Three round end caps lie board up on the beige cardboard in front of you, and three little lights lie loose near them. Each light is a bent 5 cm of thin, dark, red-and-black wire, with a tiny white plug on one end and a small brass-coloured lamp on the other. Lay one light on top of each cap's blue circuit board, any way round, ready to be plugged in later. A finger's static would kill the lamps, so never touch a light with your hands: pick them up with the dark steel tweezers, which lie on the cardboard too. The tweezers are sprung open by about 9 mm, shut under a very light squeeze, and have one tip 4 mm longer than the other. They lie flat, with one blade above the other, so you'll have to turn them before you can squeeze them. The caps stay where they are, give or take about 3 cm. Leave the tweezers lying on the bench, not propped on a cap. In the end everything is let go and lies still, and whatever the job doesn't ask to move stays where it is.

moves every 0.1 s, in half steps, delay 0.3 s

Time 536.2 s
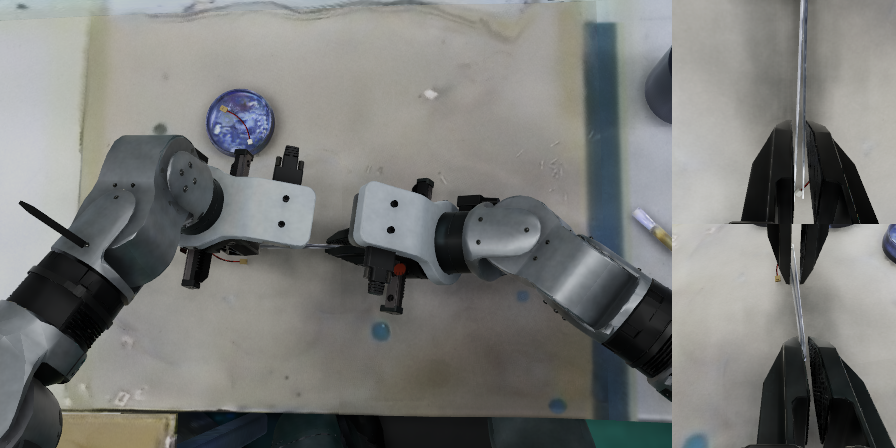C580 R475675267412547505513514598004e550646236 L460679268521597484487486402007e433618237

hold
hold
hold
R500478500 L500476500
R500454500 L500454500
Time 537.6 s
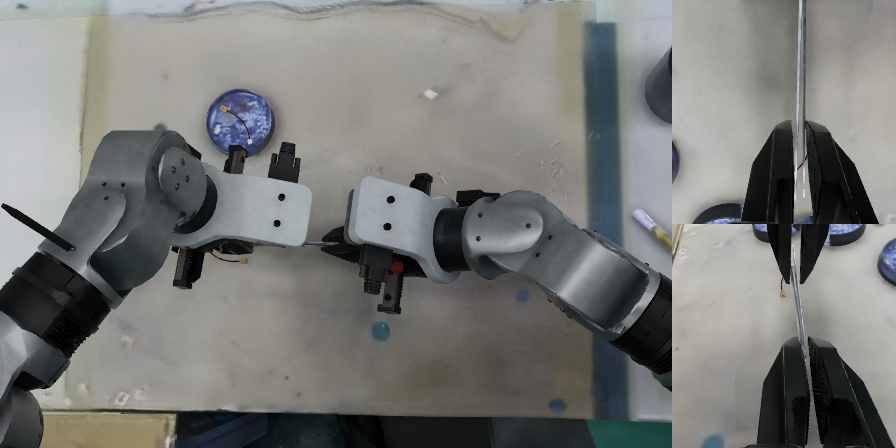C580 R474670267412547504512514598004e551646238 L459674268520597485487487402006e431614237

hold
L499500502500500500524
L499500502500500500524
L499500502500500500513
hold
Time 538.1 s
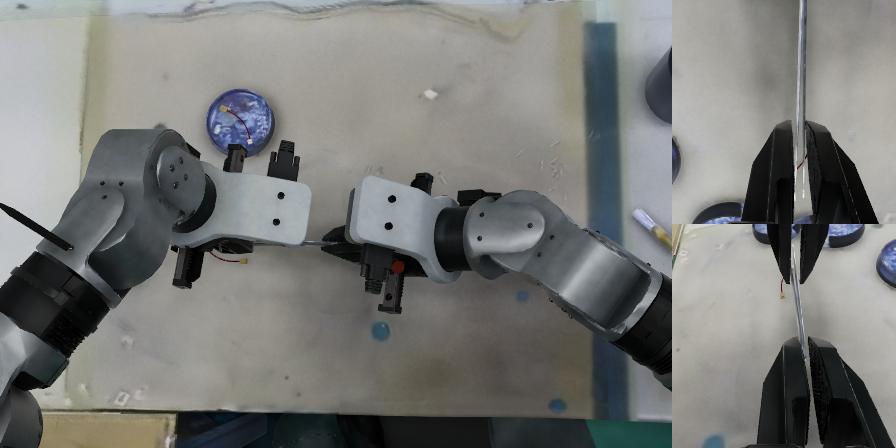C580 R475669267412547505513514598004e551646238 L459674268520597484487487402011e431614237

hold
hold
hold
R498502499503500499498 L502502501502500501500
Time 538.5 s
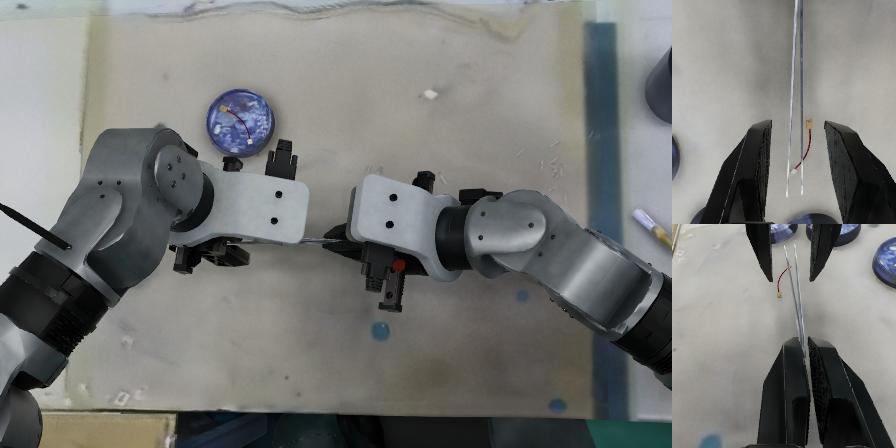C580 R475669268412547506513513598003e551646238 L459674268520597484487487402029e431614237

R498506499 L502506501504500499500
R497508501505498498498 L499508502506500500500
R499508502507498498498 L498510499507498498500
R501512504508500496498 L498512499507498498500
R501510504510500497498 L498512499506498500500
R502512505508500496498 L499510502506500500500
R501508503 L500508500
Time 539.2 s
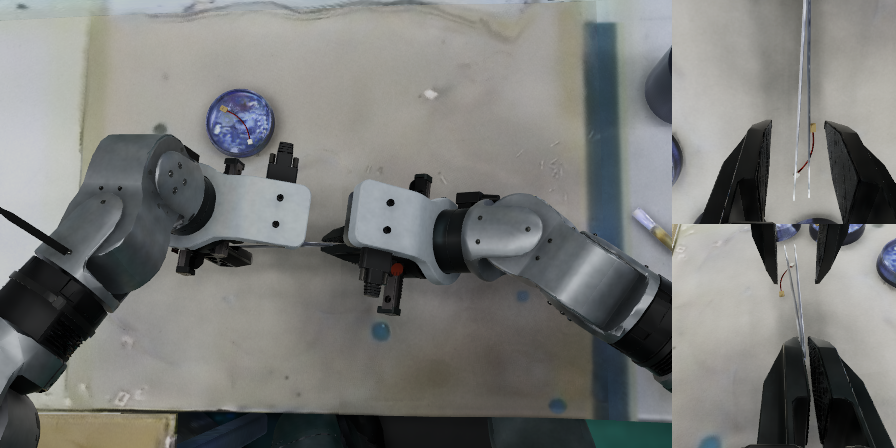C580 R474670267412547505512511599003e551646238 L459675268521597487488490401029e431615236

R503506503 L498506499
R503506503
R503506503
R503506503
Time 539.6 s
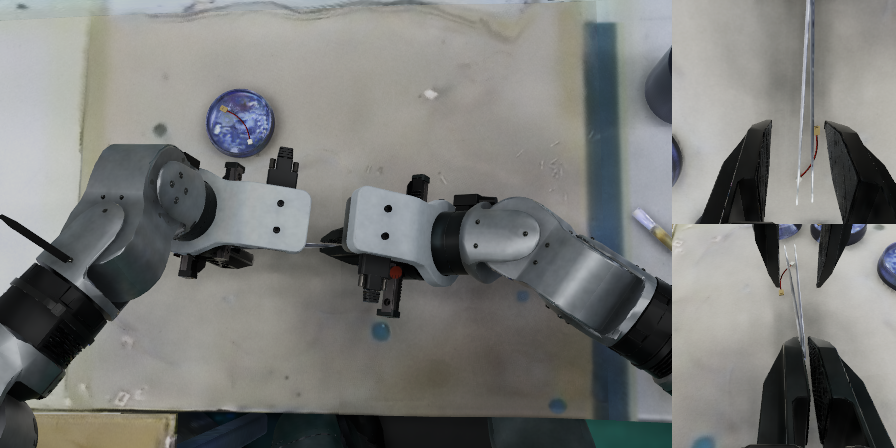C580 R474671267412547506511508599003e551646237 L459676269521597490488493401029e430615235

R503504503
hold
hold
hold
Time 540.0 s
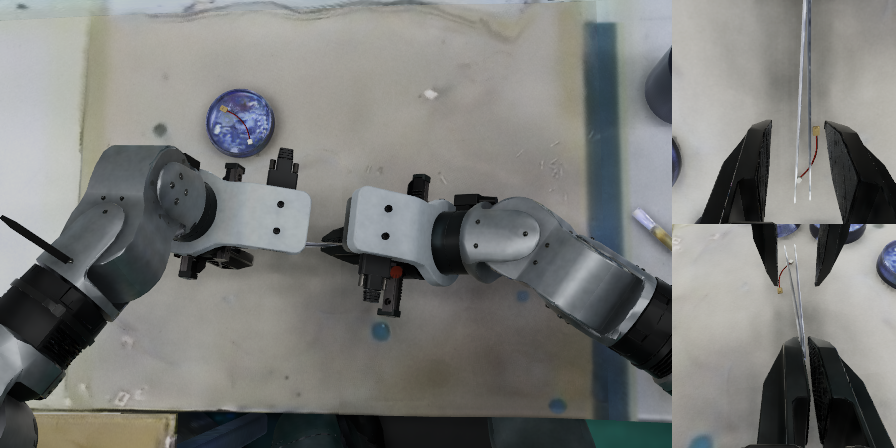C580 R474671267412548506511508599003e551646237 L459676268521597490488493401029e430615235

hold
R500504500 L503502499500498500495
R500506500 L503506499500500500495
R500508500 L503508499
R501508498 L503508499
R501508498 L503510499
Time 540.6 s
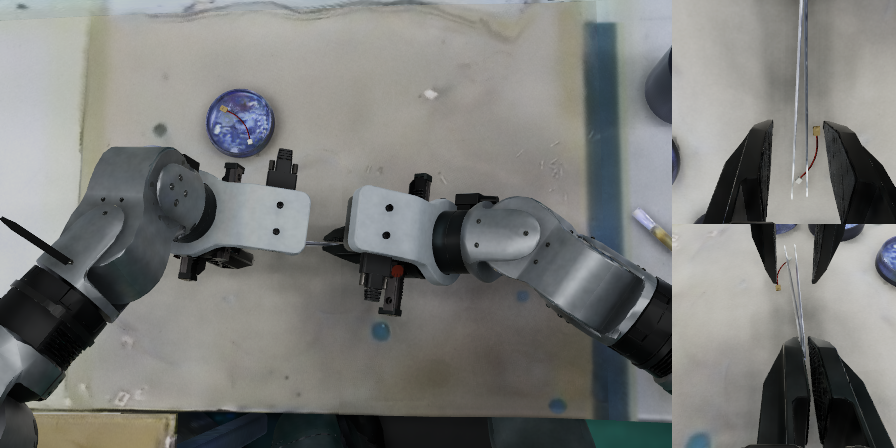C580 R475672267413548507512507599003e551646237 L459677268521597491488493401026e430616235

R499508497 L501510498
R499508497 L501510498500500500500
R497508497 L501510496
R497506497 L503510497
